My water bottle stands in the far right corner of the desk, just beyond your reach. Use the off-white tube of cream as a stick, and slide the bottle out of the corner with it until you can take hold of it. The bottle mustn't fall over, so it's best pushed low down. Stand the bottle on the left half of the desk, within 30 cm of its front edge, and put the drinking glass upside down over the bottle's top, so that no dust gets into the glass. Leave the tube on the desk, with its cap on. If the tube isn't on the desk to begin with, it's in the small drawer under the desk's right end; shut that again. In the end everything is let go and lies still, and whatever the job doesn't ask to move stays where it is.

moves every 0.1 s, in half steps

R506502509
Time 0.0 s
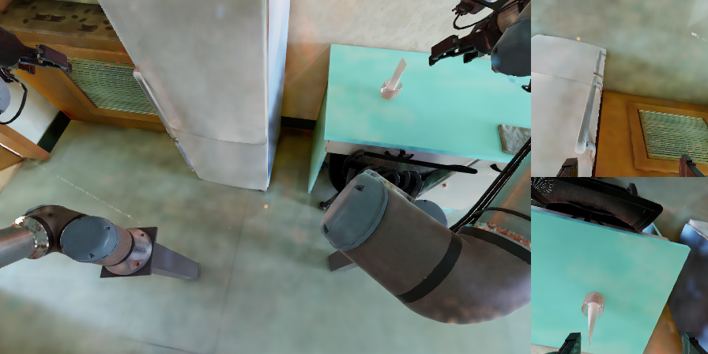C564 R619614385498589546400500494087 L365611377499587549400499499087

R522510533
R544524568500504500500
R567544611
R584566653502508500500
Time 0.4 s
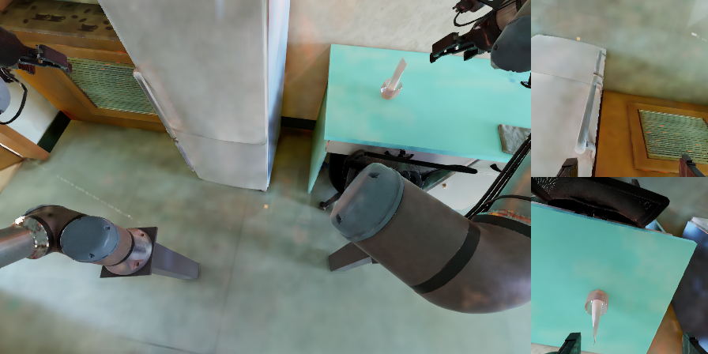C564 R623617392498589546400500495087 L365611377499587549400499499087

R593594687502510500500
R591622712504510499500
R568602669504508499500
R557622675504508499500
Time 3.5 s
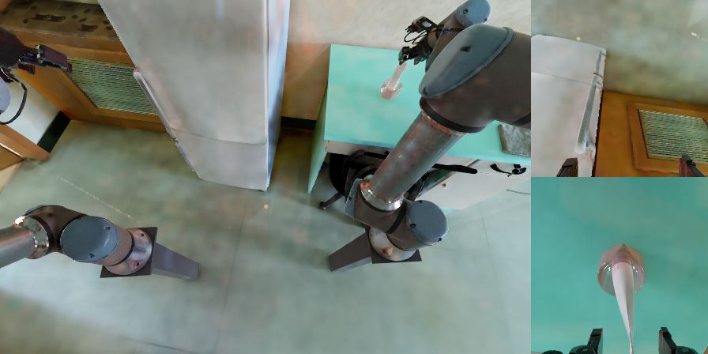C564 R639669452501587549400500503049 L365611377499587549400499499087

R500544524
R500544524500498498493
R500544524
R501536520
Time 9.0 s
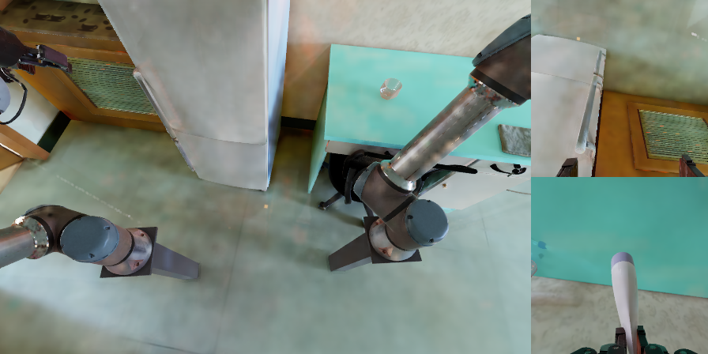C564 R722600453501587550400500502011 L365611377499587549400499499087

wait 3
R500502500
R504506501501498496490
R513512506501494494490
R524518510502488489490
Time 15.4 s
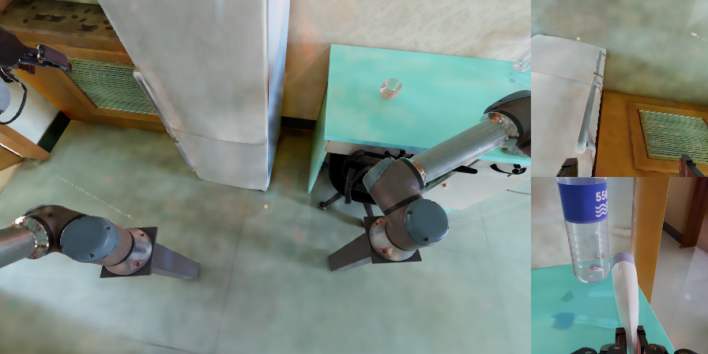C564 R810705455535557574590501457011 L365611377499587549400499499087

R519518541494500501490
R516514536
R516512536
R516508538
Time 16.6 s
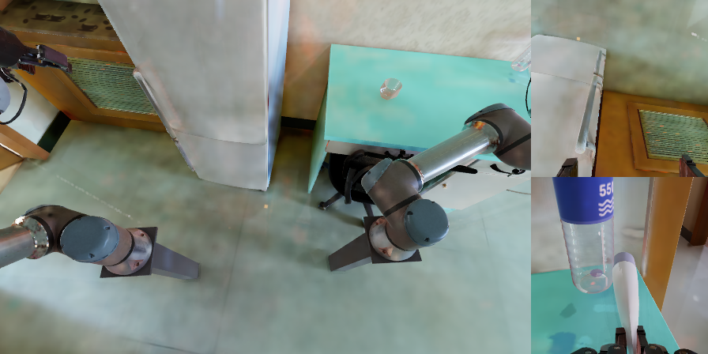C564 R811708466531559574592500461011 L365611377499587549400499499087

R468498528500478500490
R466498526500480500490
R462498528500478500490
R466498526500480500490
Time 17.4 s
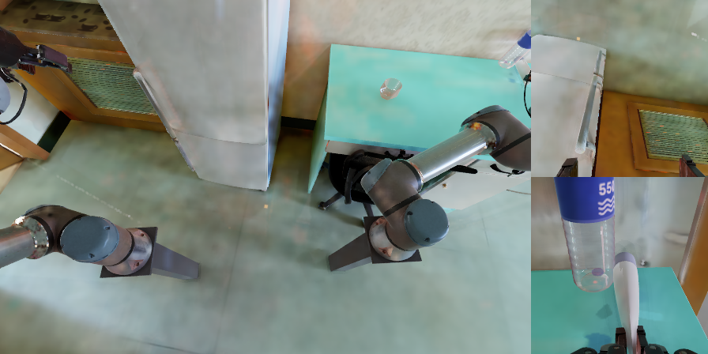C564 R803709472517559579598500478011 L365611377499587549400499499087

R460496519500480500490
R459492519500478500490
R457488519500478500490
R462490518500480500490
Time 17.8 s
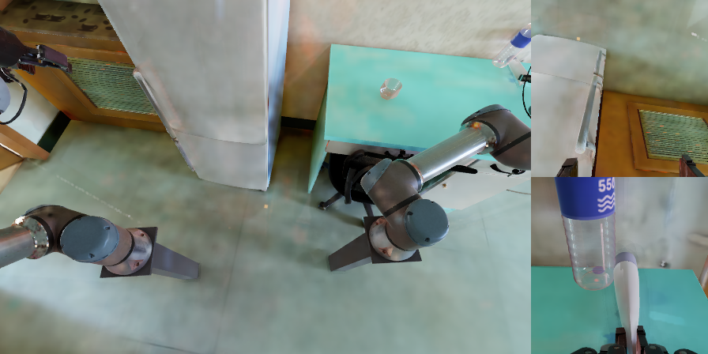C564 R799709474510560580599500487011 L365611377499587549400499499087

R460490515500476500490
R458490513500474500490
R458488513500472498490
R454488514500474498490
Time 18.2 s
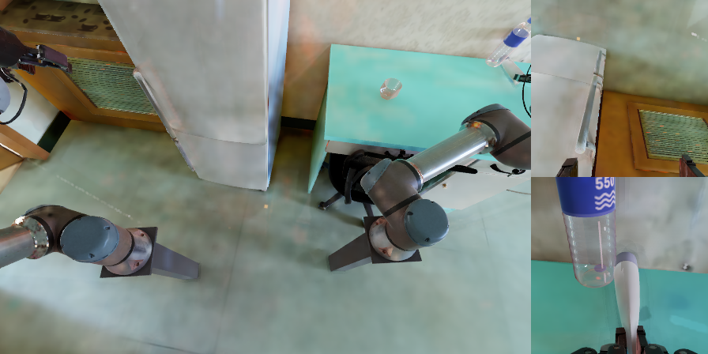C564 R794710475502560580600501497011 L365611377499587549400499499087

R454486514502476498490
R452486514502478500490
R453490512502480500490
R453490510500486500490
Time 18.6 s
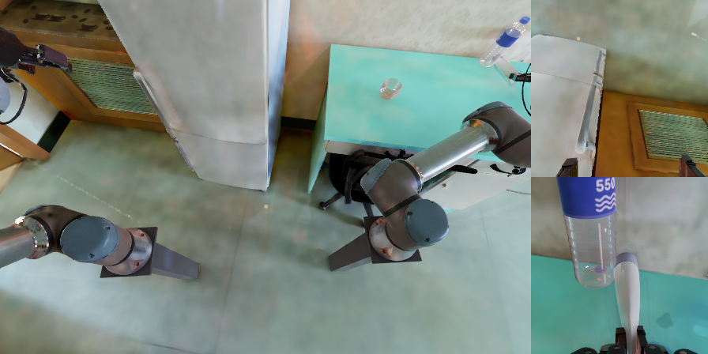C564 R788709476495560580600501506011 L365611377499587549400499499087

R453490508500490500490
R450490506
R450490506
R448490506
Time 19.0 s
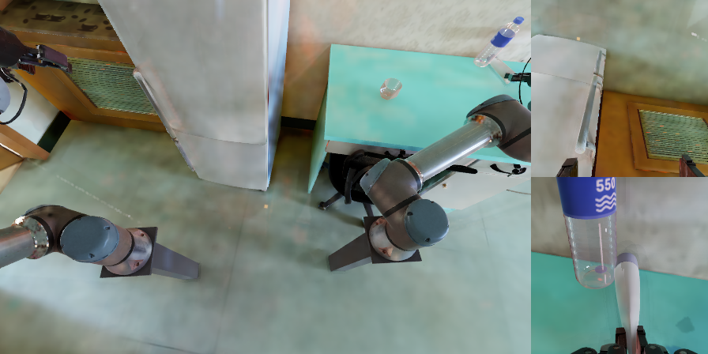C564 R783709477492560580600501509011 L365611377499587549400499499087

R460490504
R460490503
R460490501
R468490501
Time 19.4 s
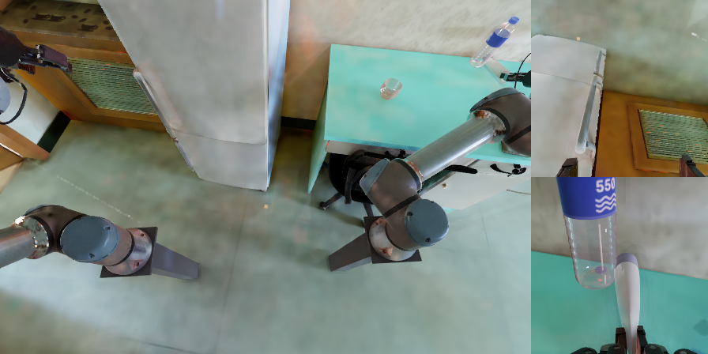C564 R778709477492560580600501510011 L365611377499587549400499499087

R486496502504500499490
R507502505508500499490
R519506505510500500490
R525512504510500500490
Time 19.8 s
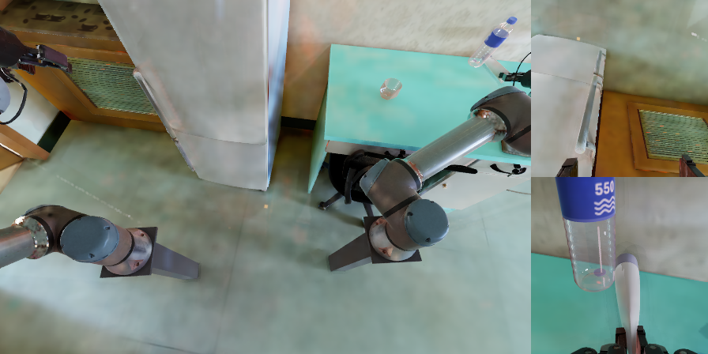C564 R777709477492558581600501510011 L365611377499587549400499499087

R525516502506500501490
R518510501
R511506502
R506502501500500500540
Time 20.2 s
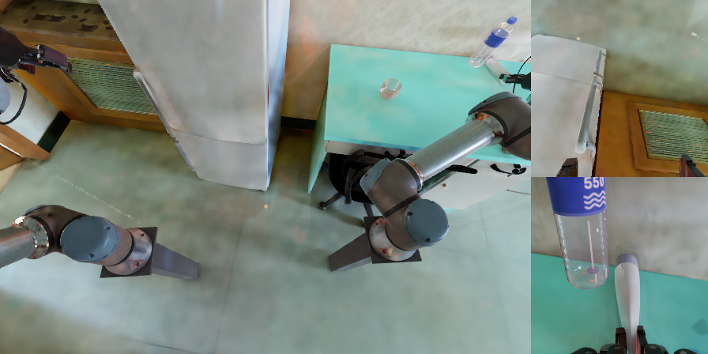C564 R780711477492556582600501510011 L365611377499587549400499499087

R502500502500500500540
R502498502500500500540
R502498500500500500540
R500498500500500500540
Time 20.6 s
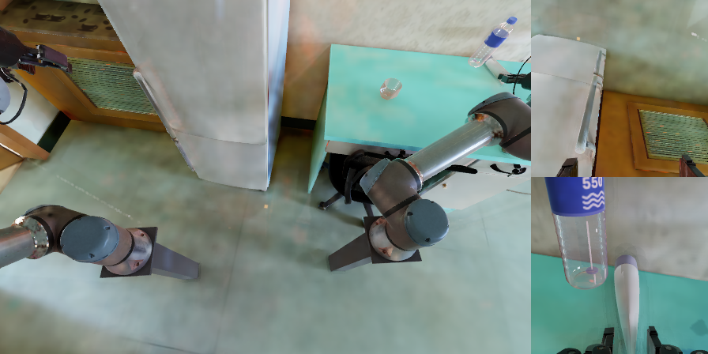C564 R780711478492556582600501510039 L365611377499587549400499499087

R500500500500500500528
R500500500500500500513
R500500500500500500509
R500500500500500500507
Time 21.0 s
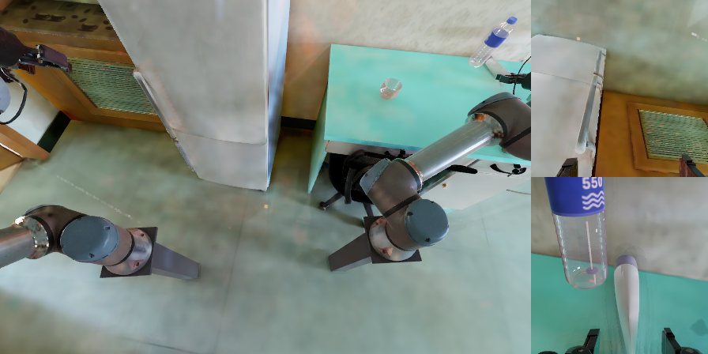C564 R780711478492556582600501510058 L365611377499587549400499499087

hold
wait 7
R493466497502504500500
R487430494502506500500
R467400509504512499509
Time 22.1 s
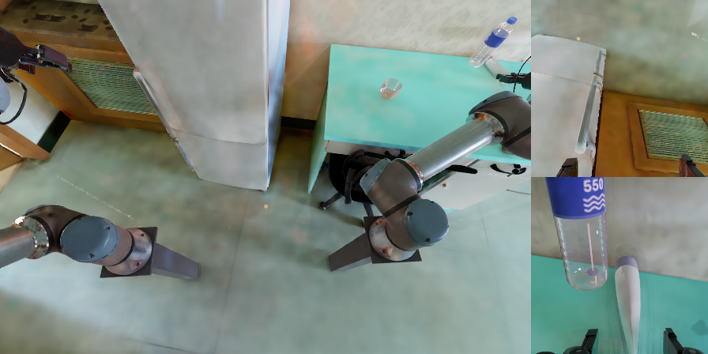C564 R779708477492556583600501508060 L365611377499587549400499499087

R451376524508518499509
R423376551510526498518
R404378572514532498518
R391380587516538497523
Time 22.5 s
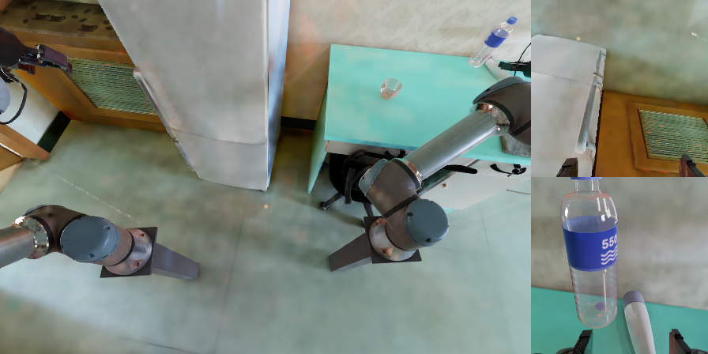C564 R772694482501553585600500499071 L365611377499587549400499499087

R412406569514530498519
R407408574514532500514
R431432552510522500509
R451452536508516501505
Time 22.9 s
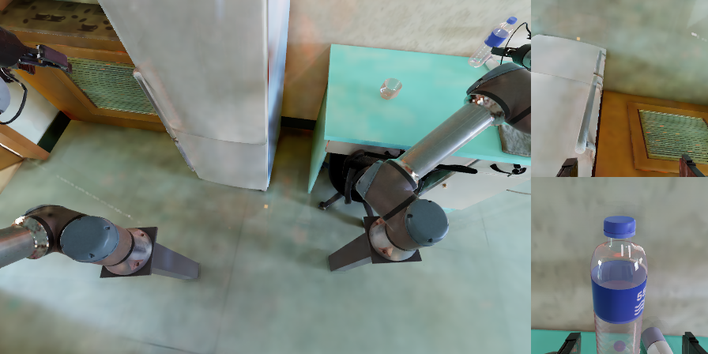C564 R762684491512548587599500486087 L365611377499587549400499499087

R471468523504508499500
R485480510
R493488505
R494490503
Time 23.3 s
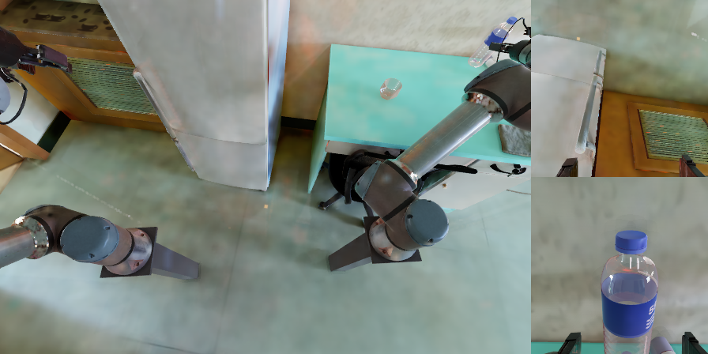C564 R759682493514547587599500484087 L365611377499587549400499499087

R496492503
R498496502
hold
hold
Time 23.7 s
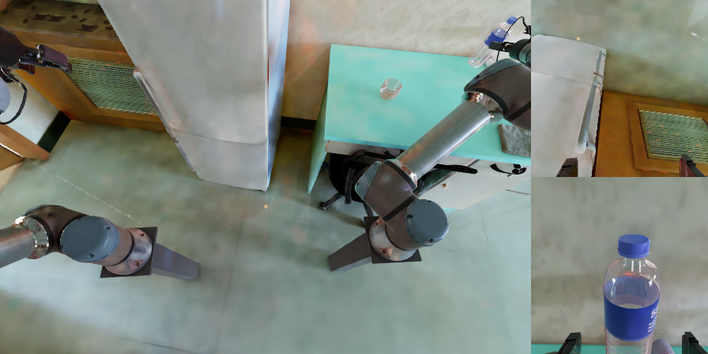C564 R759681493515547587599500483087 L365611377499587549400499499087

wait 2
R504504510
R506508521
R507514531
R508522539
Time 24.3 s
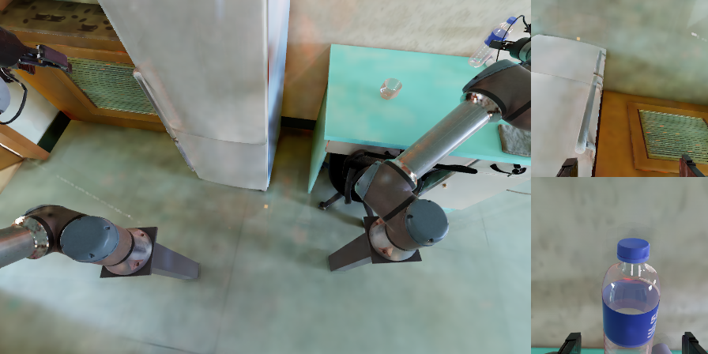C564 R759681495515547587599500484087 L365611377499587549400499499087

R509522543
R509522545
R508518535
R506520536
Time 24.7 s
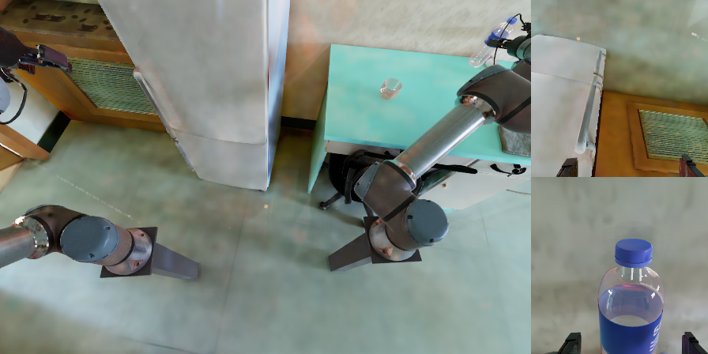C564 R760682500515547587599500484087 L365611377499587549400499499087

R506520536
R506522539
R507524541
R506522538
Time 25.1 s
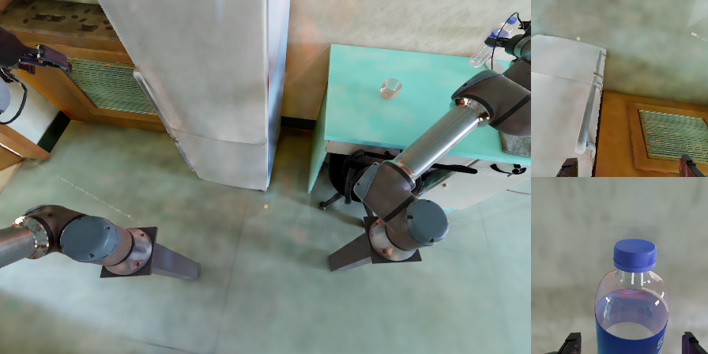C564 R761684505515547587599500484087 L365611377499587549400499499087

R505520534
R505518530
R504516524
R503516520
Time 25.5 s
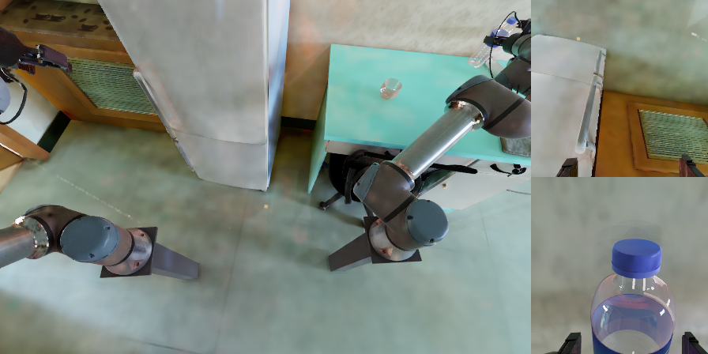C564 R762685508515547587599500484087 L365611377499587549400499499087

R502514512500502502460
R501512508500502502460
R501510504500502502460
R500510502
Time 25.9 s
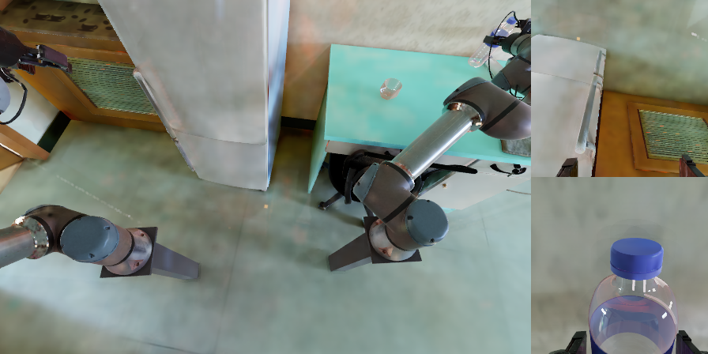C564 R762686509515547587599500483071 L365611377499587549400499499087

R500508500500500500460
R498508500500500500460
R498510500500500500460
R498510500498500500460
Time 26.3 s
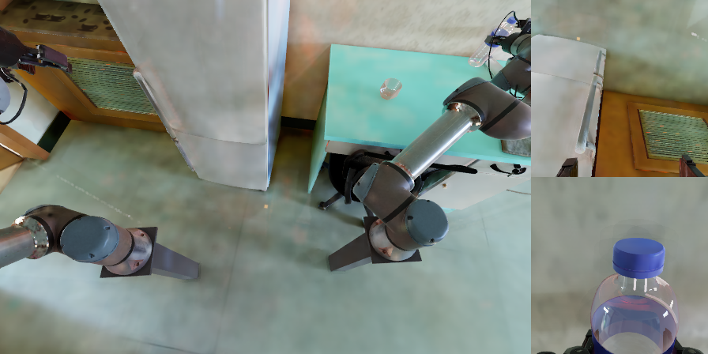C564 R762686510515546587599500483059 L365611377499587549400499499087

R498510500498500500460
R500508500
R500508500
R500508498
R500508498
R499486494
R498464490
R496436474
R494410462
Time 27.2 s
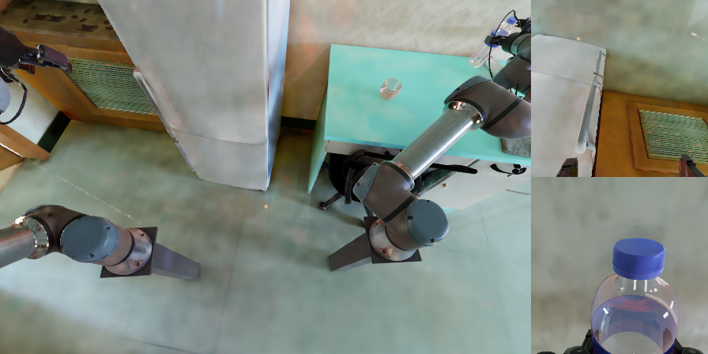C564 R762684509515548587599500483059 L365611377499587549400499499087

R496412464
R497430472
R499454482
R500470490
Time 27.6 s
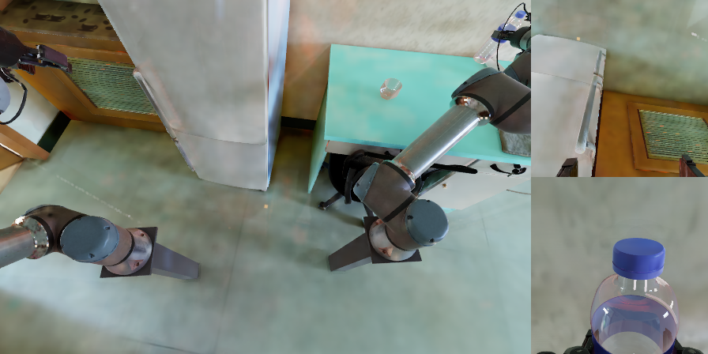C564 R761677505515548587599500483059 L365611377499587549400499499087

R501478496
R502484498
R500490500
R500496500
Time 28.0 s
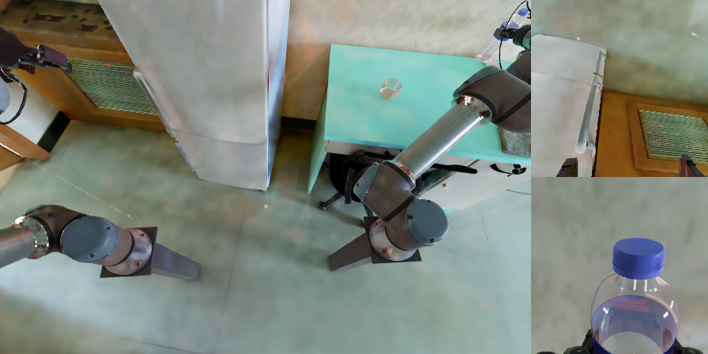C564 R761674504515547587599500483059 L365611377499587549400499499087

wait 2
R500504502
R500504502
R500504502
R500504502
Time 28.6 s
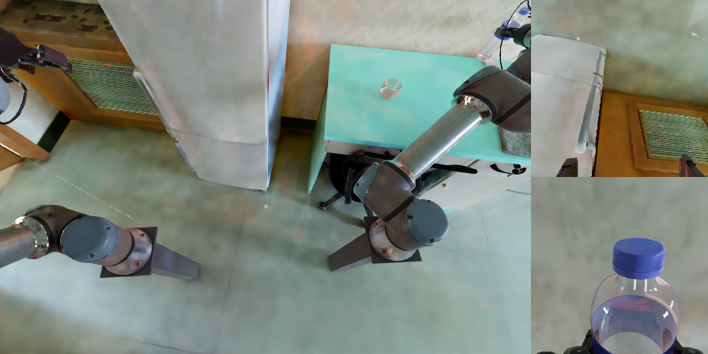C564 R761673505515547587599500483059 L365611377499587549400499499087

R500508500
R500508500
R500504500
hold
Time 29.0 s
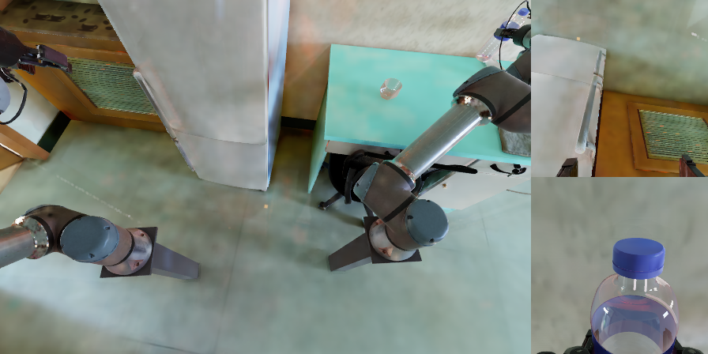C564 R761674505515547587599500483059 L365611377499587549400499499087

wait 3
R490500502500498500490
R467502507498492500490
R428506516494484499490
R378506524491472497490
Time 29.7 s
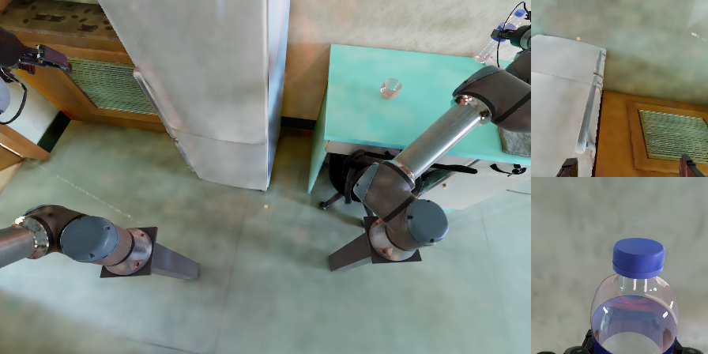C564 R758676505512548587599500486059 L365611377499587549400499499087

R326504528487460496490
R275510527485448496490
R227510516485438496490
R276506508489450498490
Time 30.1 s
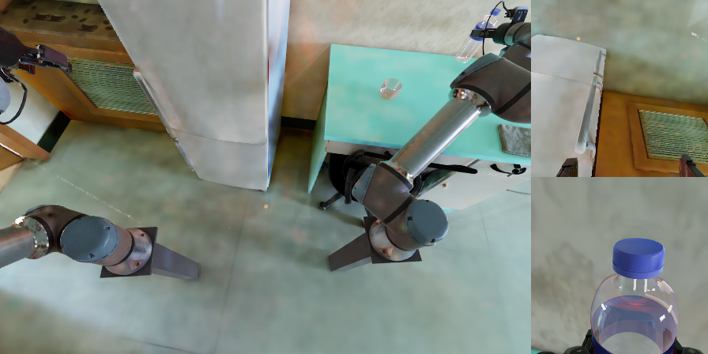C564 R734677509496554584600498505059 L365611377499587549400499499087

R244506495489444498490
R213506478492440499490
R265504478494450499490
R224502458494442501490
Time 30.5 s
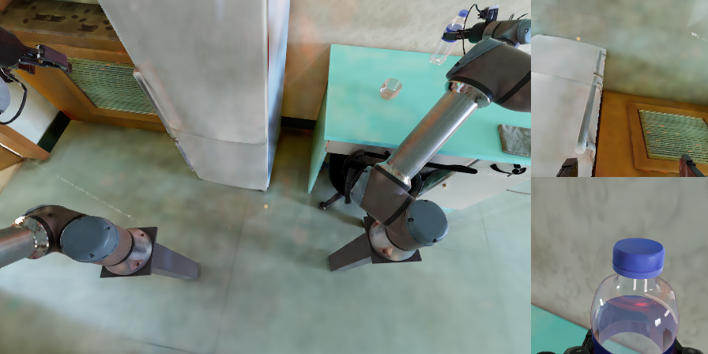C564 R703679508478557579596499528059 L365611377499587549400499499087

R296500464496458501490
R249500442498448502490
R209498416500442502490
R259498426500452502490
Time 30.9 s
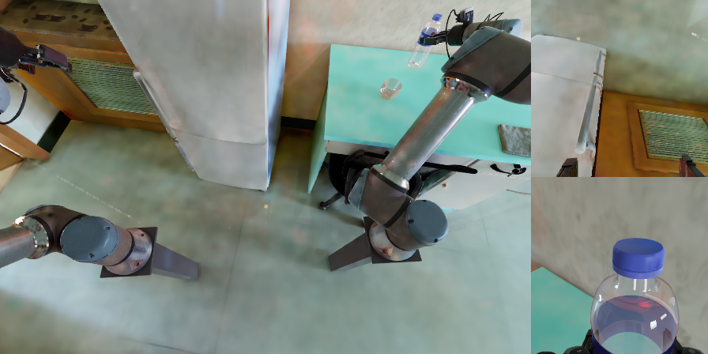C564 R673679502461558572588500548059 L365611377499587549400499499087

R224496401503446504490
R297496422503460504490
R266494396505454507490
R242494372508450509490
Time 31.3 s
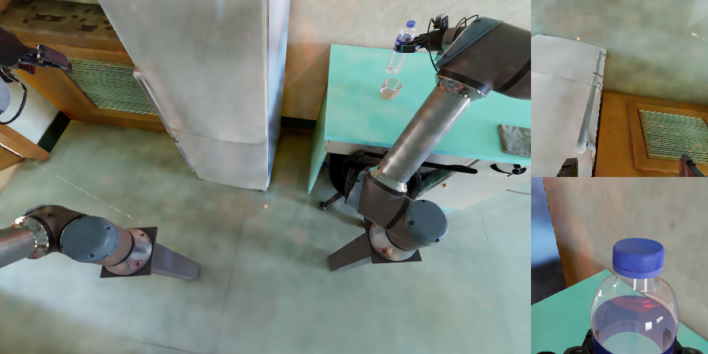C564 R645679491447556563577501564059 L365611377499587549400499499087

R290494392505460507490
R275492373508456509490
R277494362508458509490
R326494389507466507490
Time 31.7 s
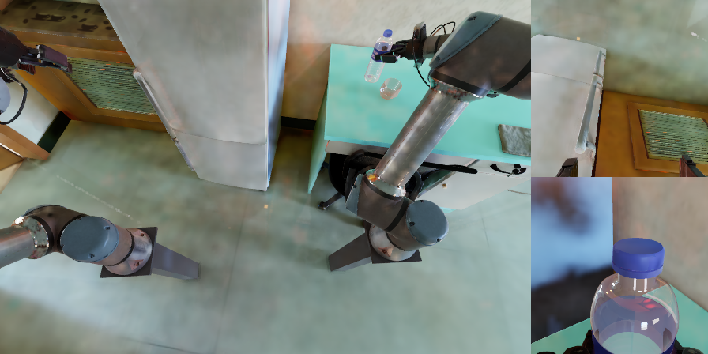C564 R617679476434553554564501577059 L365611377499587549400499499087

R327494382508468509490
R342494386508470509490
R357494394508474509490
R387494413507480507490
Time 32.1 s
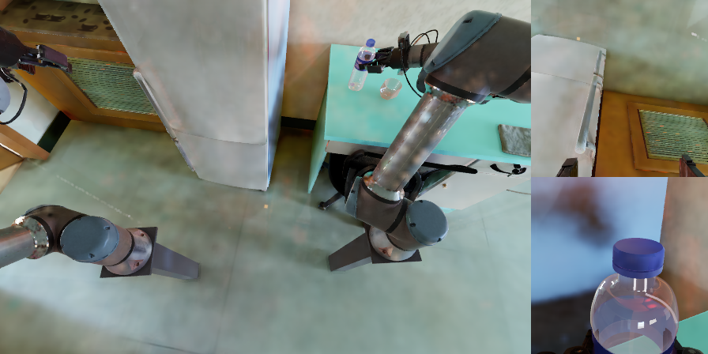C564 R598678463426549546554501584059 L365611377499587549400499499087

R423496440505486505490
R455496463503492504490
R476498480
R488498490
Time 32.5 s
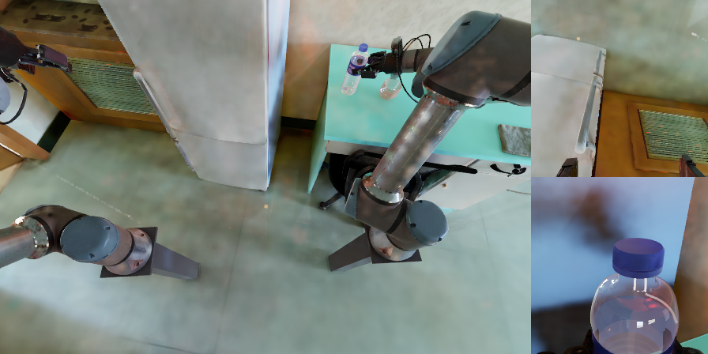C564 R591678458423547544550501587059 L365611377499587549400499499087

R495498495
R497496496
R498496498
hold
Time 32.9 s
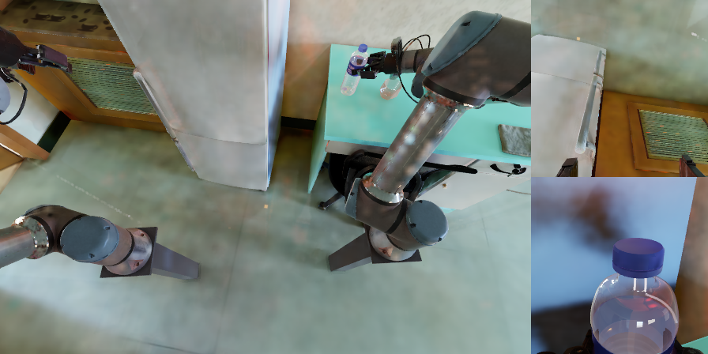C564 R590678457423547543549501587059 L365611377499587549400499499087

hold
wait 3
R500514500
R500526500
R500538500
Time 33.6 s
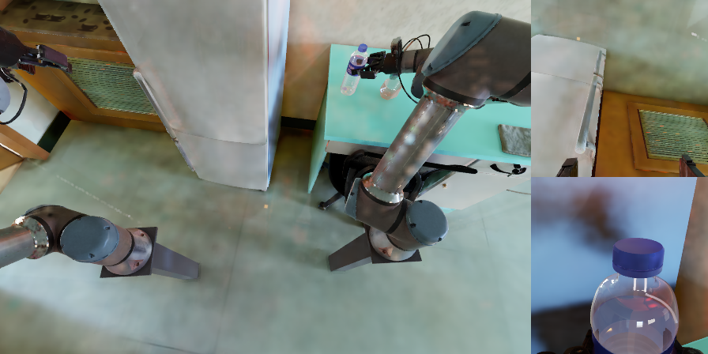C564 R590678457423547544549500587059 L365611377499587549400499499087

R500548500
R500540500
R500534500
R500530500
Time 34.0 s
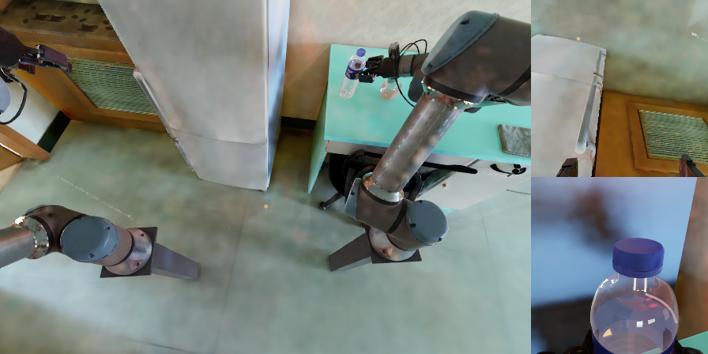C564 R590683457423547544550500587059 L365611377499587549400499499087

R500526500
R502522500
R502518500
R500512500
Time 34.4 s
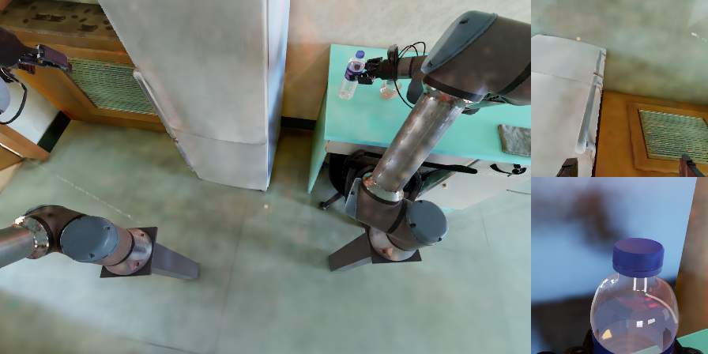C564 R590685457423547544549500587059 L365611377499587549400499499087

R502510498500500500528
R502510498500500498528
R502510498500500498528
R502510498498500498528
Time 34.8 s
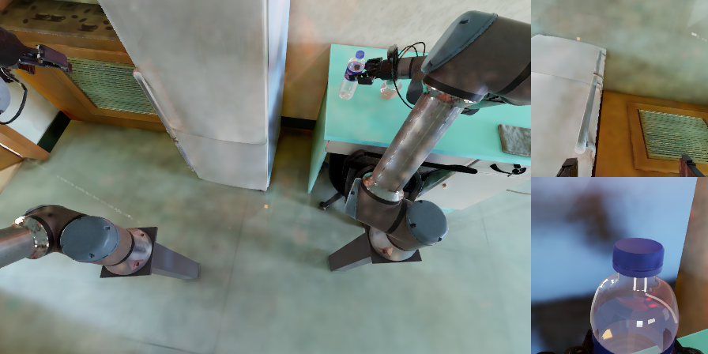C564 R590685457423547544549500587066 L365611377499587549400499499087

R502510498498500500528
R500506500498500500513
R500506500
hold
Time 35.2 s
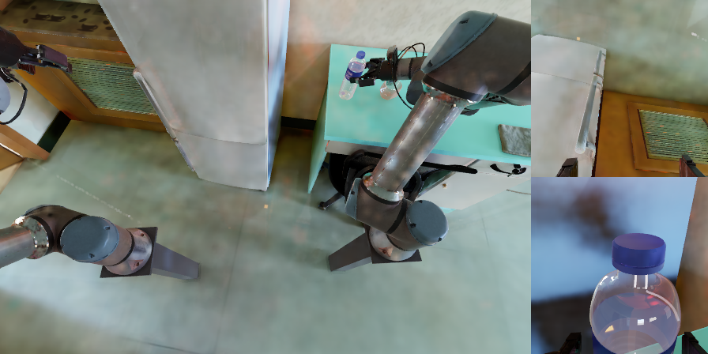C564 R590686457423547544549500587087 L365611377499587549400499499087

hold
hold
hold
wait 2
R520484489
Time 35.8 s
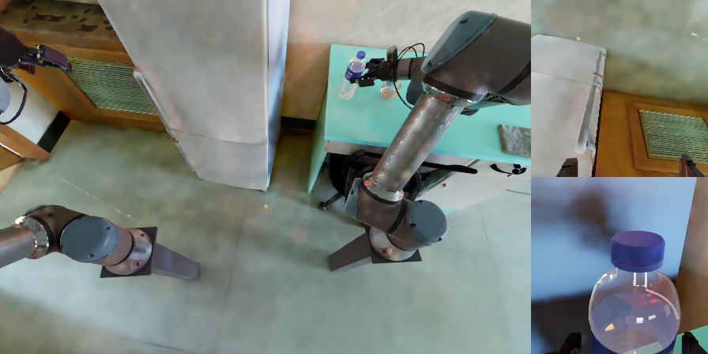C564 R590686457423547543549501587087 L365611377499587549400499499087

R541470475
R561454466
R574444457
R579442453
